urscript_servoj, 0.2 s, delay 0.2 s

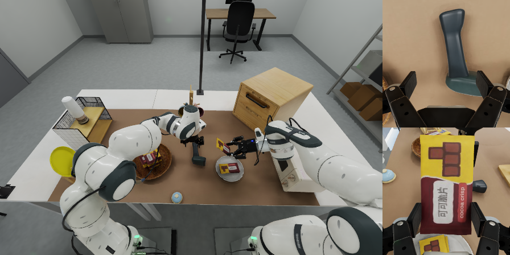R joints 10 -20 -10 -151 70 117 -123, 414 -188 189, 12 87 -47, 99 -13 0, 66. L joints -32 14 -7 -109 0 125 -31, 494 19 98, 0 -2 -100, -11 -99 2, 87. Camera -81 17 964, 65 1 -76, 1 -100 -1
servoj([0.1667, -0.3553, -0.1805, -2.6298, 1.2146, 2.0374, -2.1450]) # right
rq_move(63) # right
servoj([-0.5630, 0.2454, -0.1296, -1.9063, 0.0027, 2.1862, -0.5425]) # left
rq_move(1) # left

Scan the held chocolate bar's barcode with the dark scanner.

servoj([0.1719, -0.3575, -0.1964, -2.6164, 1.2444, 1.9901, -2.1537]) # right
rq_move(179) # right
servoj([-0.5953, 0.2939, -0.1215, -1.8255, 0.0325, 2.1149, -0.7331]) # left
rq_move(0) # left
